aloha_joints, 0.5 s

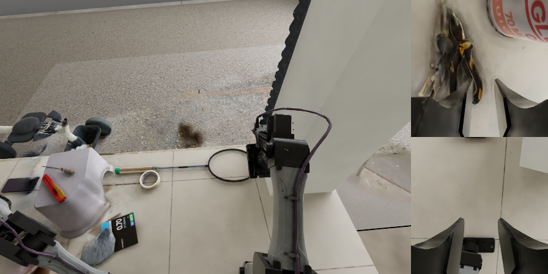R joints -11 86 111 -88 -6 -10, 276 -252 301, 47 1 -88, 0 -100 -1, 42. L joints 59 145 128 -55 -30 -90, 250 718 21, -28 49 -82, 49 81 31, 26. Camera -42 -57 886, 64 -4 -77, -7 -100 0
[1.023, 2.533, 2.234, -0.954, -0.525, -1.577, 0.30, -0.192, 1.497, 1.933, -1.530, -0.107, -0.169, 0.48]

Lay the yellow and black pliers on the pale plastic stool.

[1.024, 2.615, 2.290, -1.017, -0.545, -1.593, 0.00, -0.192, 1.497, 1.933, -1.530, -0.107, -0.169, 0.49]
